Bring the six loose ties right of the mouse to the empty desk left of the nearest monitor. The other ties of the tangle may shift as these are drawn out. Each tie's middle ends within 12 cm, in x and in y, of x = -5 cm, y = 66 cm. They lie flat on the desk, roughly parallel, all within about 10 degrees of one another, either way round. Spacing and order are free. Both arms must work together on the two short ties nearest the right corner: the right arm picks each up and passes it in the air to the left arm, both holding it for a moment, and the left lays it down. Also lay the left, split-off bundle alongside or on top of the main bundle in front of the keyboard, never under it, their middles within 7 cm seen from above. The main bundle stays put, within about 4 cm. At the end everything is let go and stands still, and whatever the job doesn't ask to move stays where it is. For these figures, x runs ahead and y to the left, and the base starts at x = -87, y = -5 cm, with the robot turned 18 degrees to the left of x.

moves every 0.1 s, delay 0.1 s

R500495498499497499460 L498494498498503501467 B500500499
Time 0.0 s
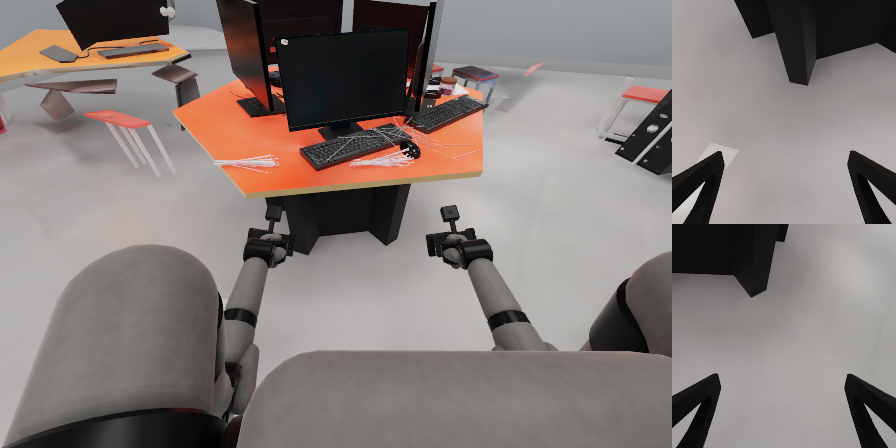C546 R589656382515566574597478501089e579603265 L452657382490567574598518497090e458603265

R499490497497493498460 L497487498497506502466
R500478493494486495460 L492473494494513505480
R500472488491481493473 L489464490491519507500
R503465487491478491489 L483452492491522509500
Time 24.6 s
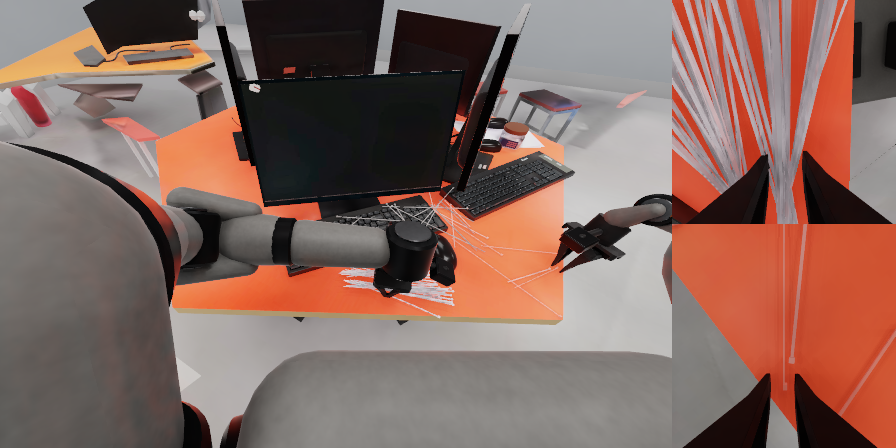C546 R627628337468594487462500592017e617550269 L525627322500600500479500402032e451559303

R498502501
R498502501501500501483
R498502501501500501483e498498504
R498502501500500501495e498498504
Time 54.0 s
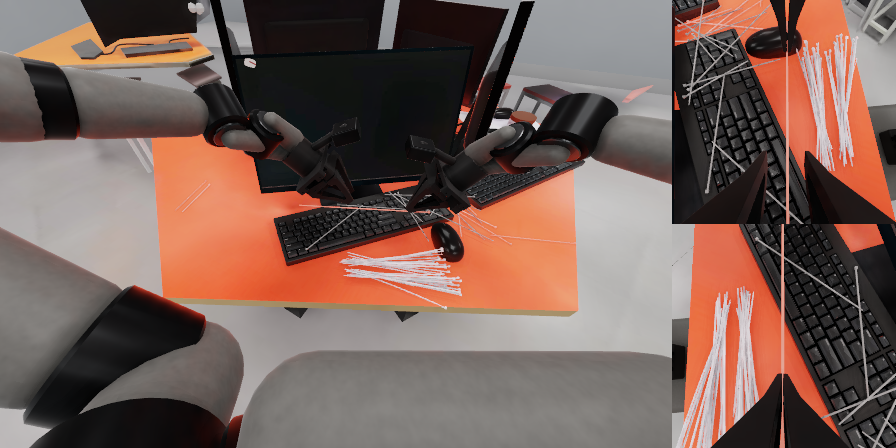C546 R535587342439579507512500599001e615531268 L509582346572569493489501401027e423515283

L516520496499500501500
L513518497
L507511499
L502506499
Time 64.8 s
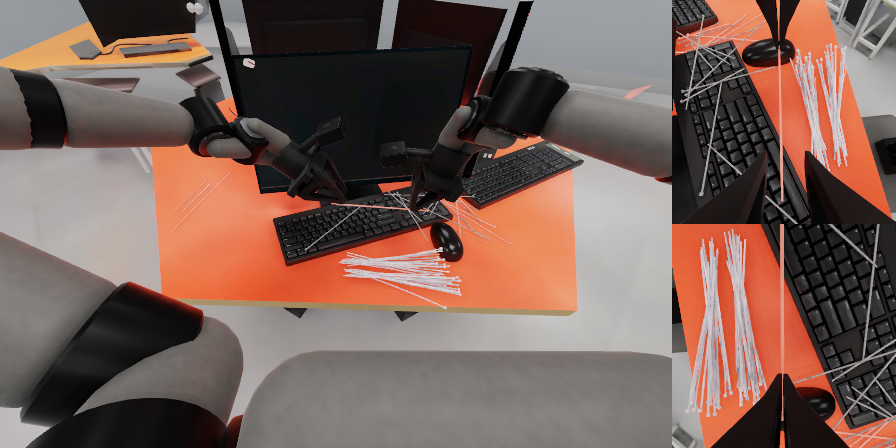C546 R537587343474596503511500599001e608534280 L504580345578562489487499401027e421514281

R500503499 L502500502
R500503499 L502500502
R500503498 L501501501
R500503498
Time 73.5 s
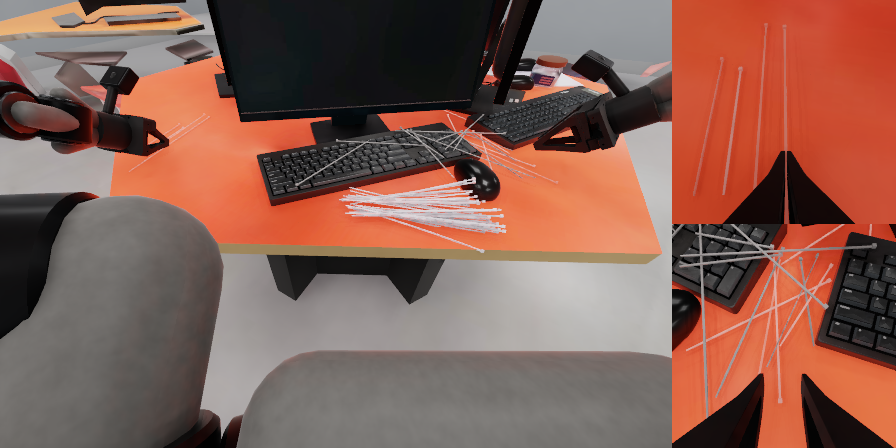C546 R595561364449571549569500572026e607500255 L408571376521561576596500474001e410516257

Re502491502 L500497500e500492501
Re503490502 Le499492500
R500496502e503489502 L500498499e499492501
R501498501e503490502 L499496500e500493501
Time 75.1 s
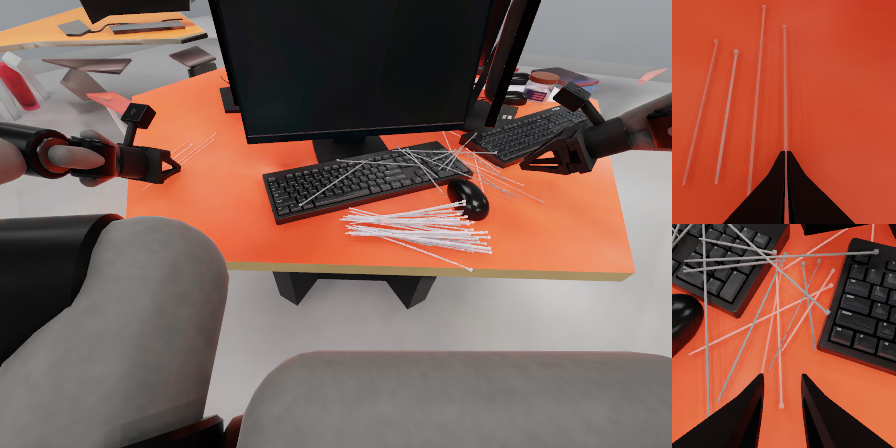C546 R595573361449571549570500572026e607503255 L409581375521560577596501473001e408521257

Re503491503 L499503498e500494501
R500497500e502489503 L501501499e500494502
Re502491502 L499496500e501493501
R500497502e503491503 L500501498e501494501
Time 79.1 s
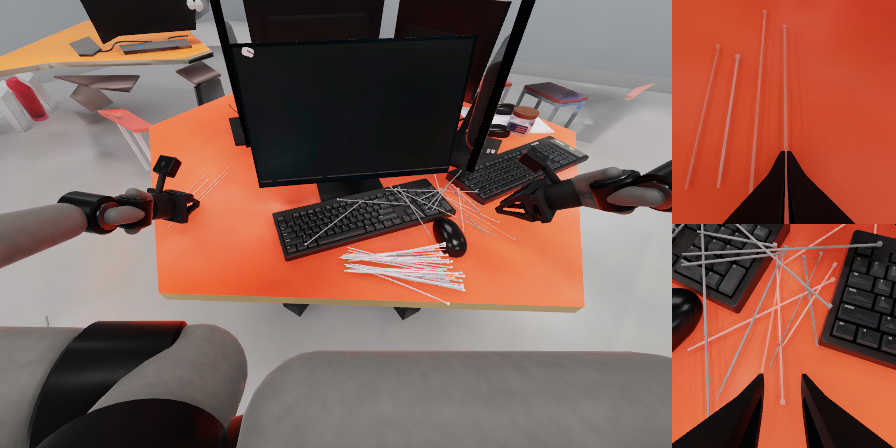C546 R593599363449570549570500572026e607512268 L407607377521560577596501472001e405538263

Re503492504 L499501497e504495501
Re504492505 Le504496501
R500498502e504492506 Le505496501
R500496502e504490505 Le505494502
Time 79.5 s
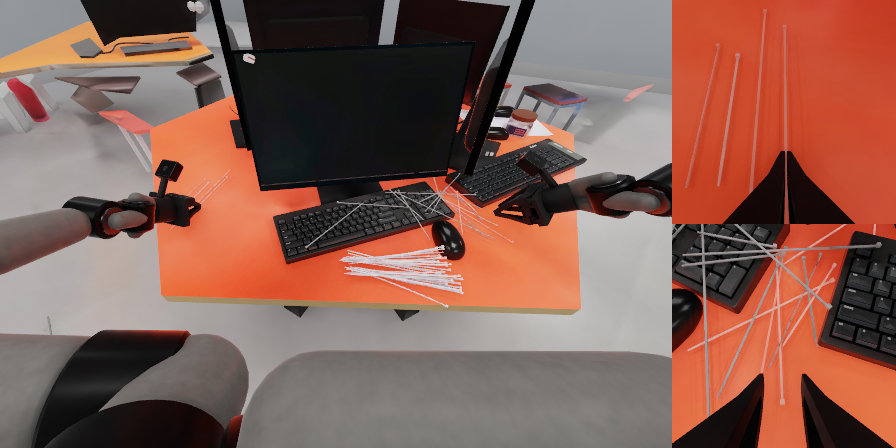C546 R598605361449570550570500572026e612516266 L412613375521560577596501472001e410543260

Re503492505 L499501498e505496502
R501500498e503492504 L500502497e504495501
Re502494502 Le504496501
Re503496502 Le504498501
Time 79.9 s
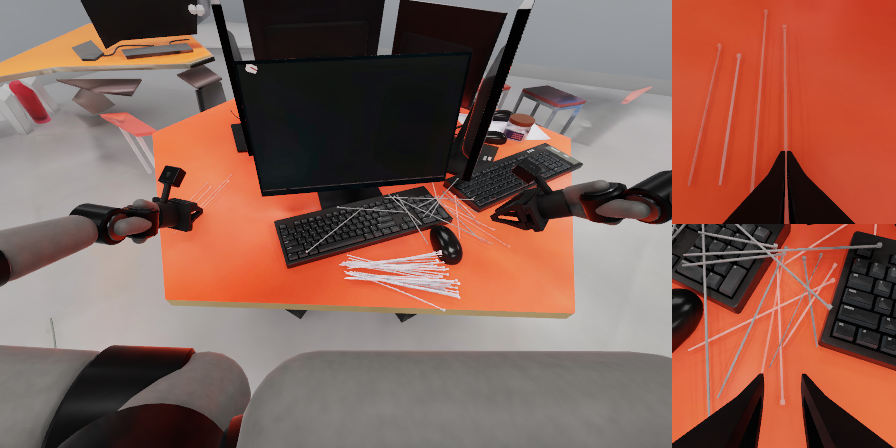C547 R595610361449571548569500573026e610519269 L409618373520561577597501474001e409546260

Re503496501 Le504498501
Re503496501 Le504498501
Re503496501 Le504498501
hold
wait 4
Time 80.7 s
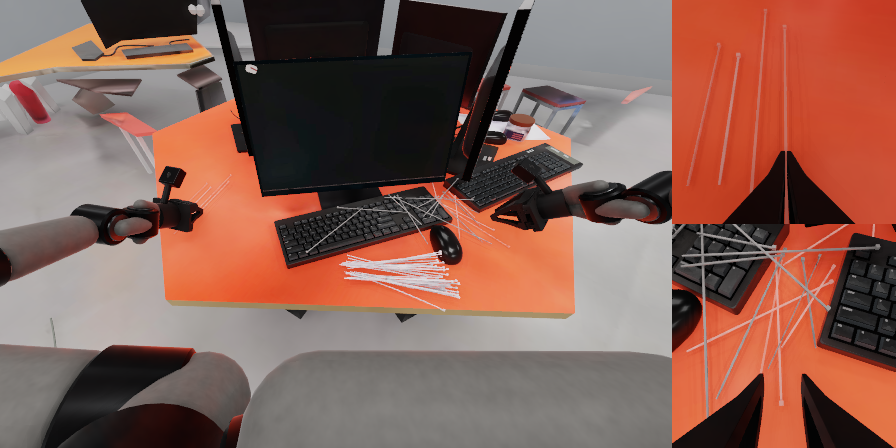C547 R595610361449571549569499572026e610519269 L409618373520561577597501474001e409546260

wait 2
R500503499
R500506499500499499500 L500500500
R499512499500497499500
R499519497500496500500 L500501500e501489507
R499521496499497500500 L501502499500500500514e502487508
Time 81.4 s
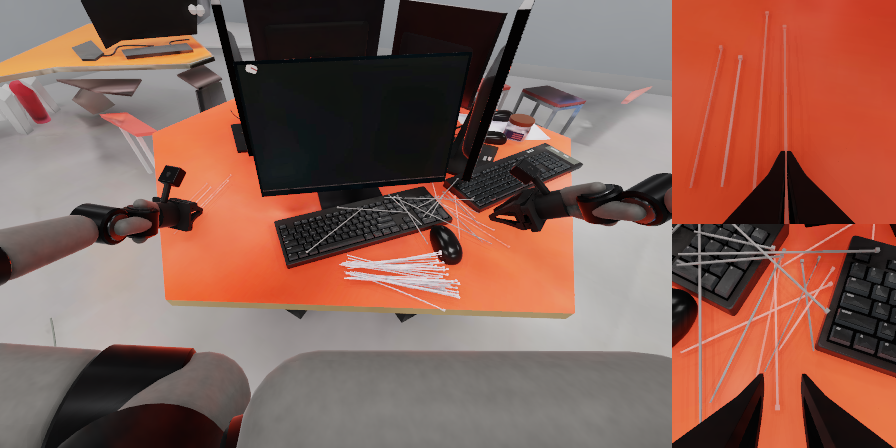C547 R595613362449570549567498574026e610520270 L408619373520561577597501475001e409545261

R500500500500500500500 L500500500500500500513
R500500500500500500500 L500500500500500500510
L501498501
R502501500
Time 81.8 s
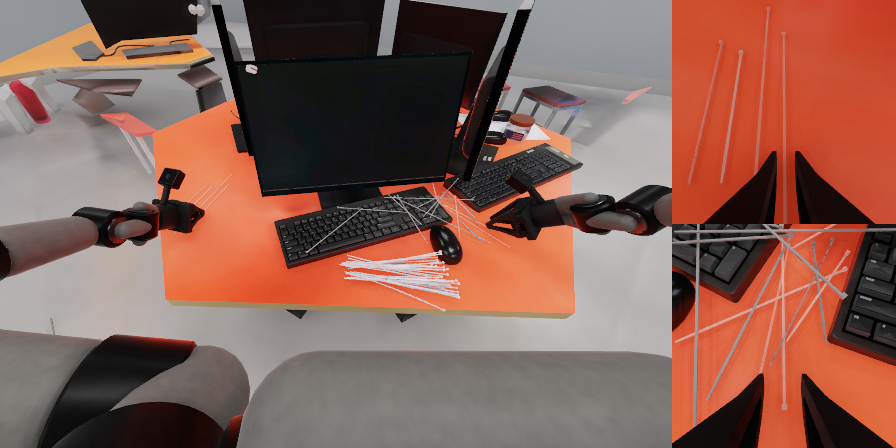C547 R595616361448571548567498574026e610523271 L408619373520560577597500474013e409543262

hold
R500500500
hold
R499502501
R499503501
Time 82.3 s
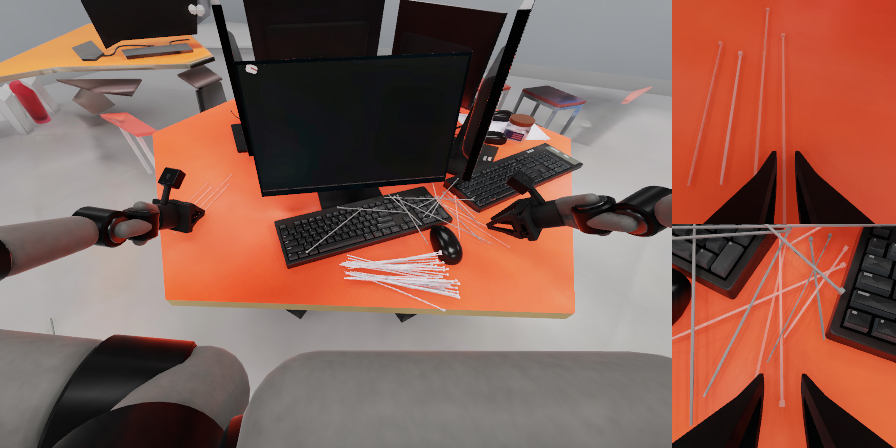C547 R596617361448571548567499574026e610523272 L408619373520560577597501474013e409543262

R499505501500499501500
R499505501
R500504500
R498503500499498500500
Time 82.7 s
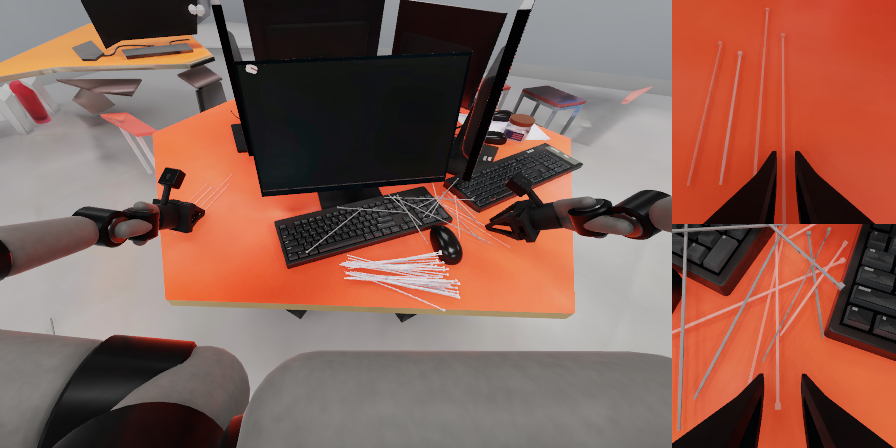C547 R596619361448571548567499574026e610525273 L408619373520560577597501474013e409543262

L500498500
hold
R498500498499499500473
R498500498499499500473
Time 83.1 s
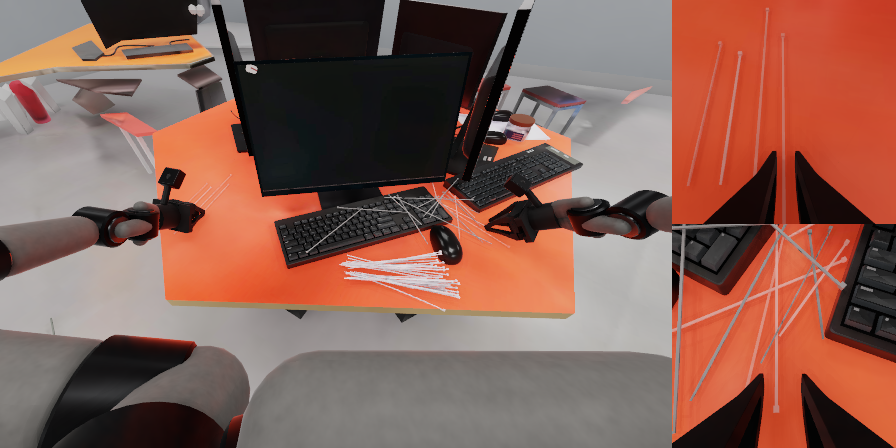C547 R595619362447571547566499575013e610525273 L409619373520560577597501474013e409543262

R499500499500500500487
hold
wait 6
R500498498 L500495500
R502497497499499500499 L500490500
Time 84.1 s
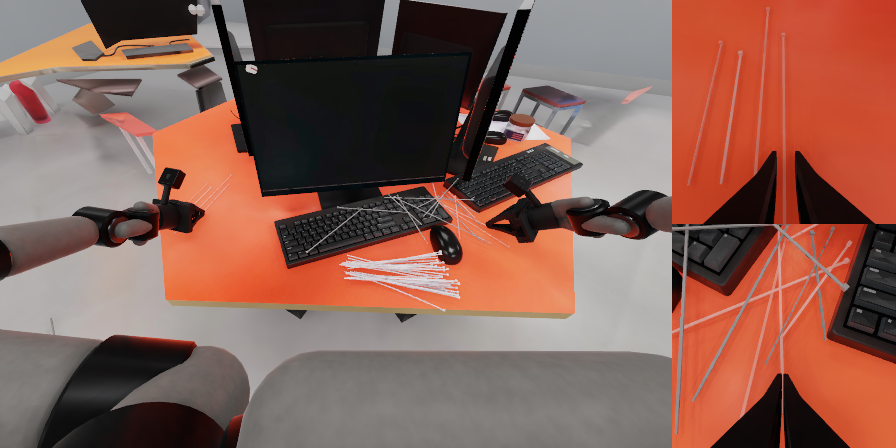C547 R595619361447570547566499575001e610525273 L408619373520561577597500475013e409543261

R507491494497500497500 L501480499
R513485491495500494499 L503471497
R522484483494500492500 L512468491501504499514
R517485491497500495500 L510471490502504499514e497544463
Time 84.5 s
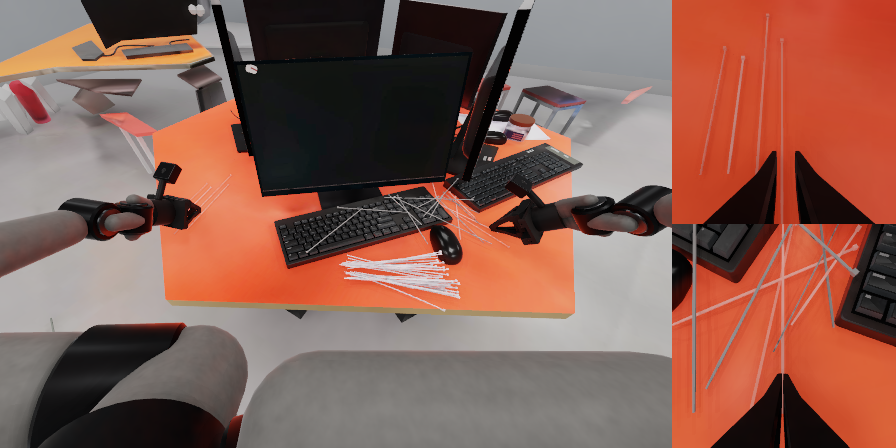C547 R598617357451577542565500576001e610522271 L409612370520563575596502473019e408547254

R519485489497500496500 L516467483503507498508
R523488481497500497500 L526470466501515500500
R532487475498500497500 L538481451498521499500
R525480477499499498500 L542491446495524499500
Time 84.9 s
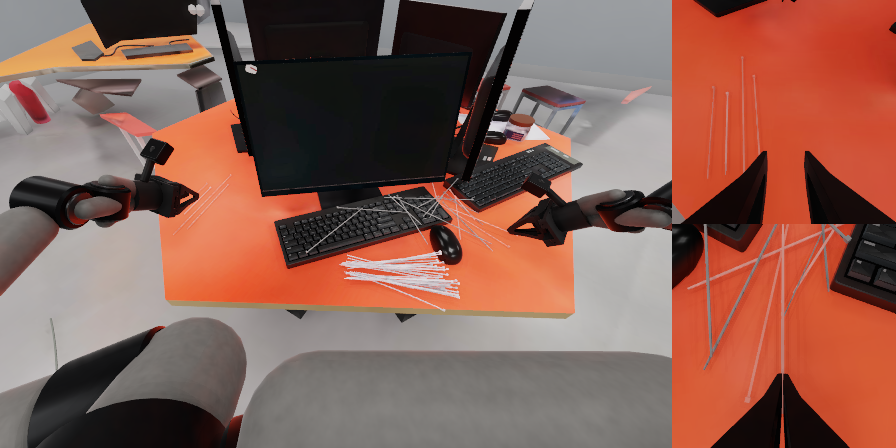C547 R607615349455581538565501576001e611516265 L419595360534560572589505454027e410563239

R512470483500497499500 L544490448496525500500
R485458493502492501500 L546487455497526501500e511516477
R467454498503488503500 L549488459497526501500e509513485
R450462500503485504500 L555488477498525501500
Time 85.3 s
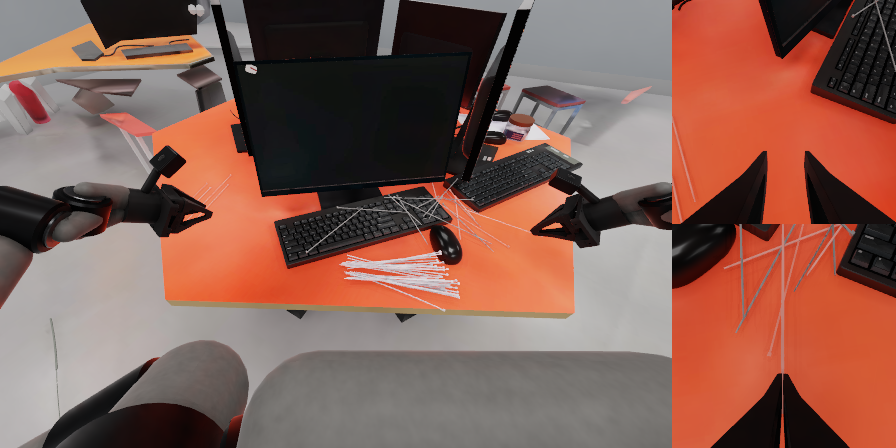C547 R603602344450579534557501582001e611511257 L438592340557564551566501425027e413568231

R445470500502485503500 L559486493500525503500
R441476498501484503500e500494496 L567491500498528503500
R440476499502483504500e500496500 L570490503498529502500
R440480500503484504500 L569489505499528502500
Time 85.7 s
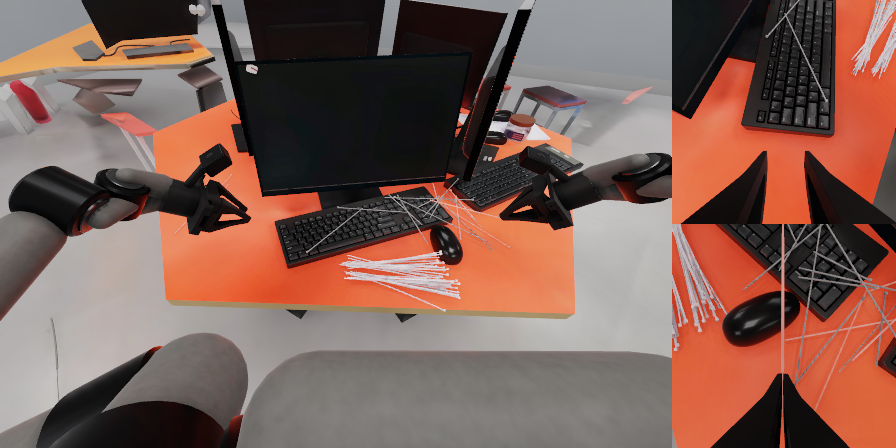C547 R578591345439575524536500593001e610508256 L463589339570566527536501407027e410559240

R442491496501485503500 L568489507500527503500
R436493498502484504500 L566489508500526504500
R433495499502484504500 L564490508500524505500
R436494502502488503500 L561493507499518504500e539426561
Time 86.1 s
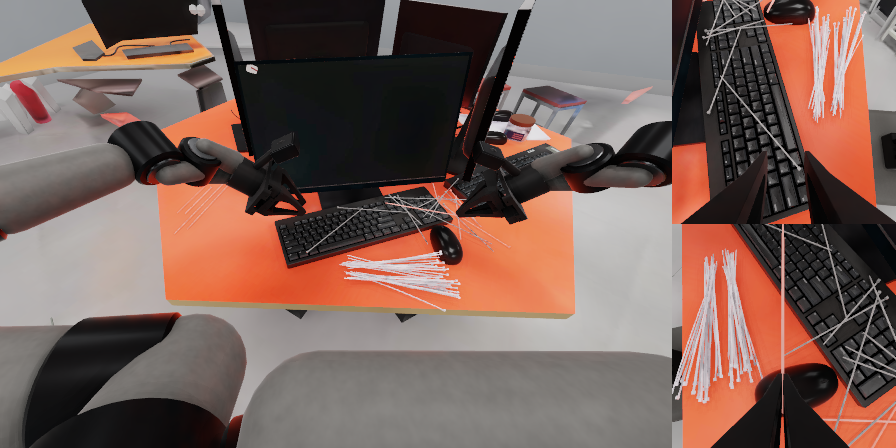C547 R554590342431572511517501599001e608508262 L490584342574567501501501400027e412533263

R438496501502492502500 L559498504498512503500e541452550
R453497500501497501500e495505517 L539502502499505503500
R466496501e498505512 L524502501
R487498502 L509502500
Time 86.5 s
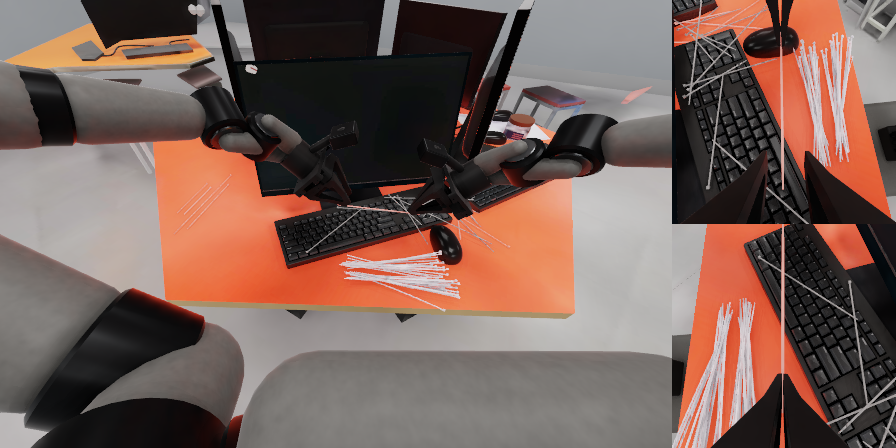C547 R533589342429570507508499600001e605510270 L507583344571570494491501400027e423517278

R499500502 L503500500
R502498502
R501497502
R502497502
R501497502
R501497502
R501497502
R501497502
R501497502
R501498501
R501498501
R501498501
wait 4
L503501500
L506504499
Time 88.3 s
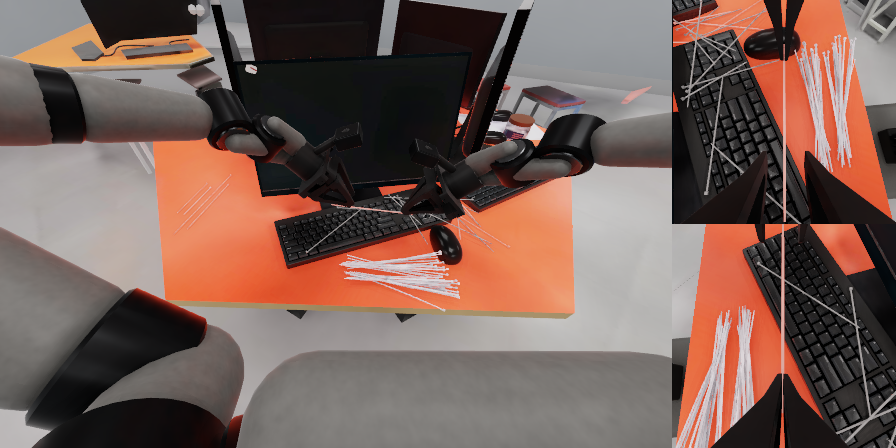C547 R533590342429570507509500600001e605510271 L508584344571570494491500400027e425516279

L512512499
L516517499499499500500
L515518498
L513514498
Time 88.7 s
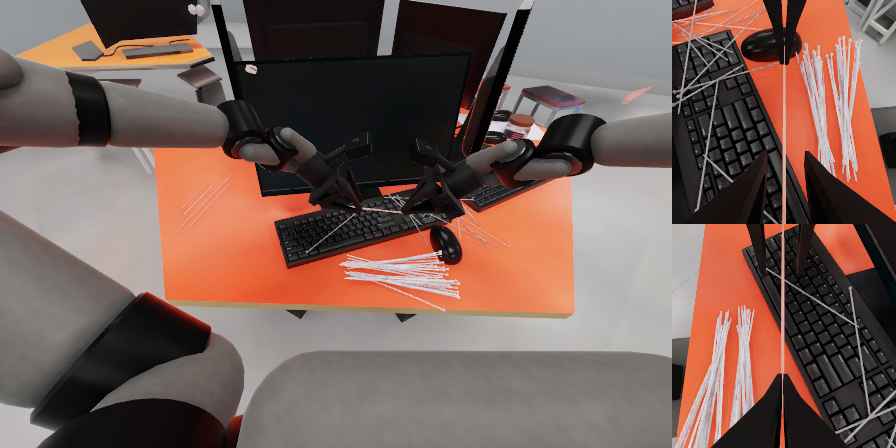C547 R533590342429570507509500600001e605510271 L513590343571570493492499400027e427517282

L508506500
L503502500
L500499502501499500474
L500498501501499500474
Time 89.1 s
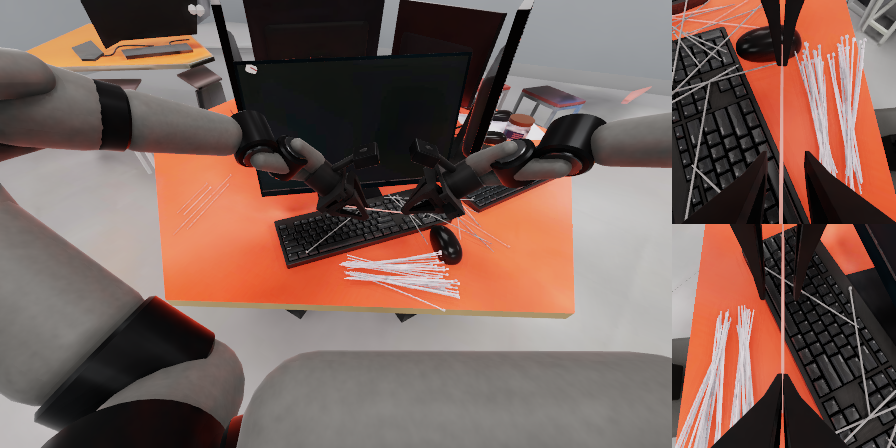C547 R533590342429570507509500600001e605510271 L515592343571570493492499400013e429518285

L500499501500500500488
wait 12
L500498499
hold
hold
hold
R499499500500500500527
R499499500500499500527
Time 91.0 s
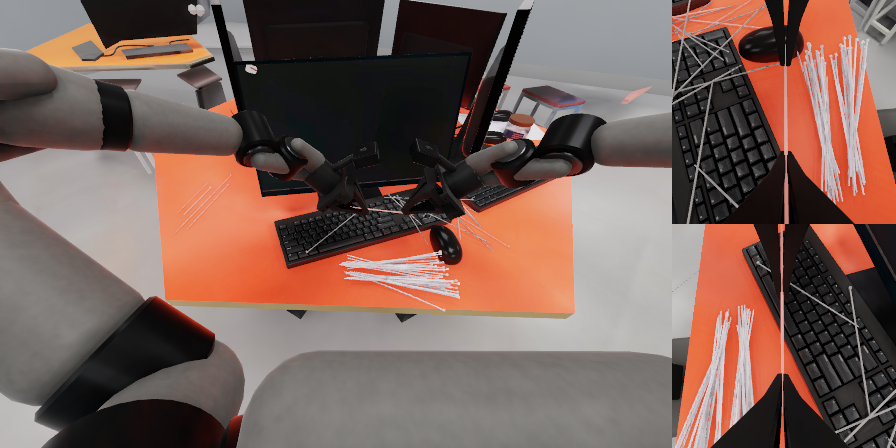C547 R533590342429570507509500600008e605510271 L515592344572570494492499400001e429518285

R500499500500500500519
hold
hold
hold
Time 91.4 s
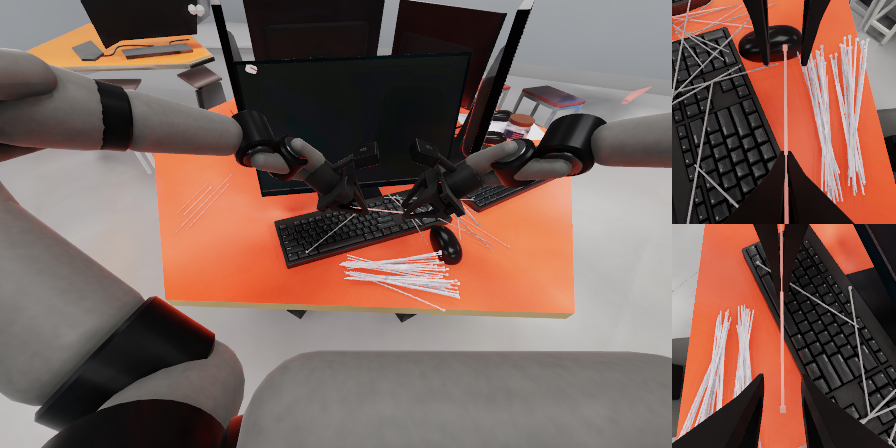C547 R533590342429570507509500600026e606510269 L515592344572570494492499400001e428518284

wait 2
R501498500
R512496499 L495498501
R524494498500502500500 L490498501
R543496498499509499500 L469498501
R555499500499514498500 L452498501501500500500
R559505503499519499500 L439498501501493499500
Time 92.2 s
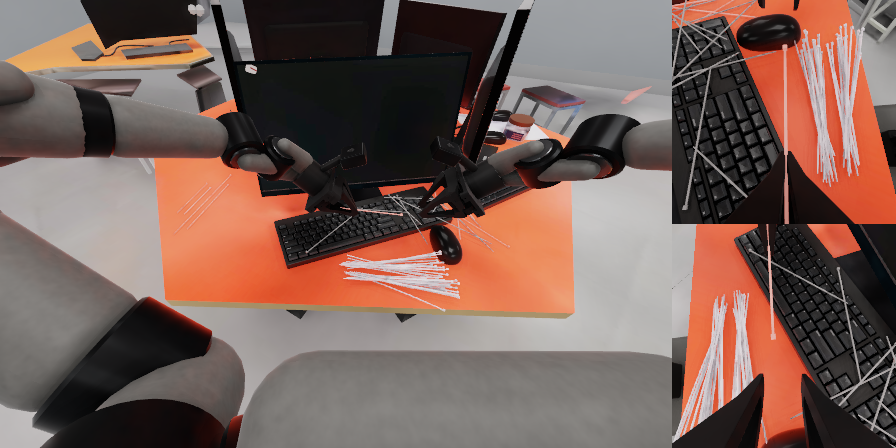C547 R548589342431571514520500598026e608509263 L504593344571570494493498400001e422522278

R558509506499522499500 L436499498502488499500
R559513507499523499500 L434501497501482499500
R560514506499523499500 L435499498502477498500
R560517505498523499500 L437497499503475498500
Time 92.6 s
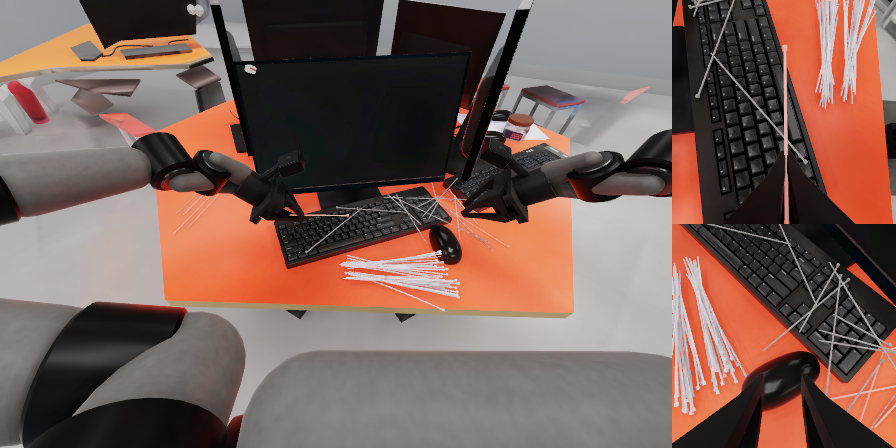C547 R570592346440572534548499588026e611509255 L477596342570571509516497401001e411539258

R559517505498523499500 L432499499503473498500e505599436
R555519505498522499500e508508494 L423504498502470497500e515576443
R551523503498521499500e508510498 L427515492499471496500
R535529500498515500500 L432515492498474498500
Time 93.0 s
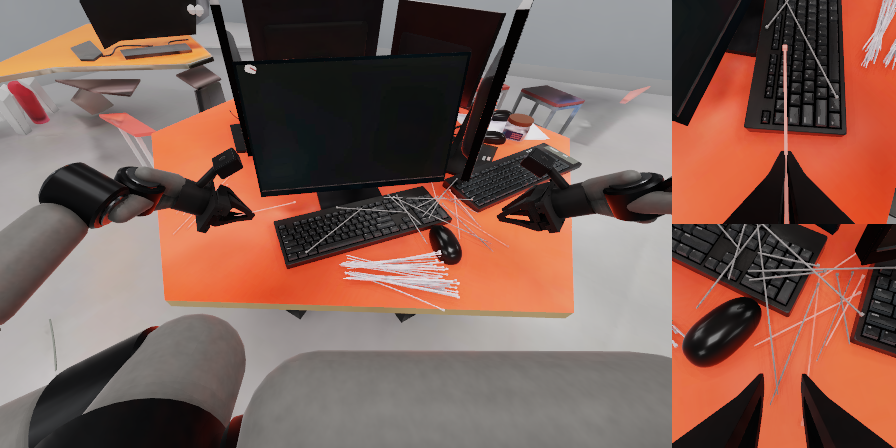C547 R593599349454573551573498568026e614512253 L450596341562569537551500414001e411567237

R520534498498509500500 L430510495499474499500
R506522500499503501500 L439511507499475500500
R497512500 L449515518500475500500
R497504500 L466517538500475501500
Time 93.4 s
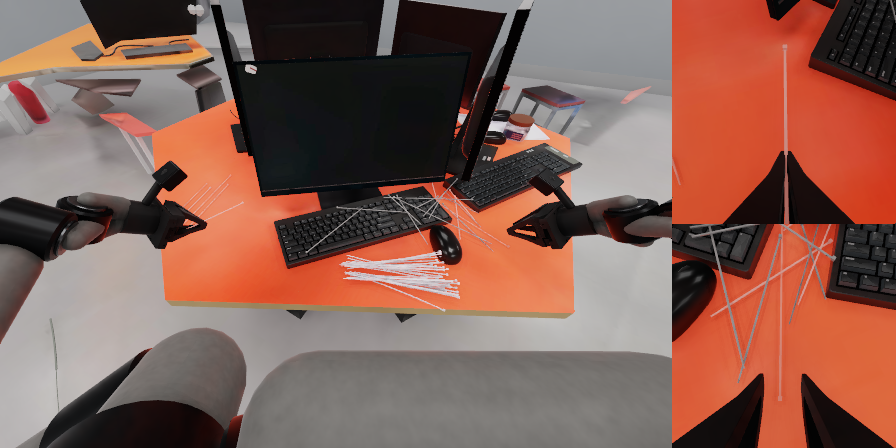C547 R599609348459575552578499563026e615515255 L426603343546570555578498437001e414574233

L478512556501474501500
L486510564501478501500e497494555
L484504567503480502500e504497558
L484503555504485502500
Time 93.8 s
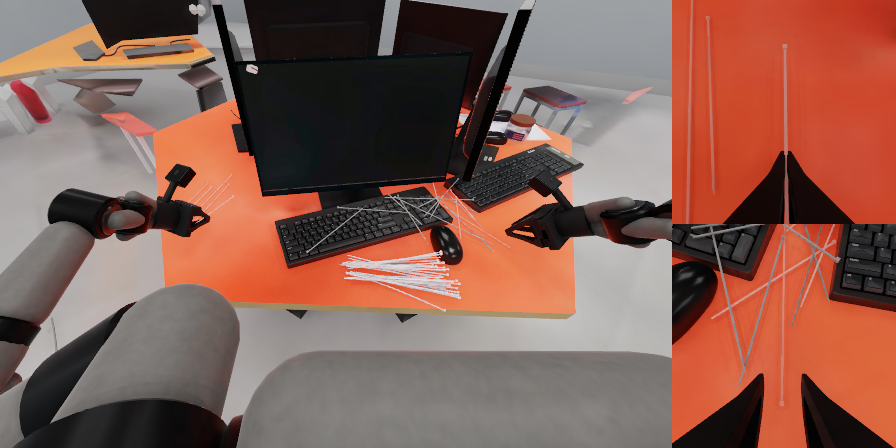C547 R599609348459574552578499563026e615516255 L419613365526571565594497466001e414573248

L488504541504492502500
L490506523503496502500
L495510509
L496506503
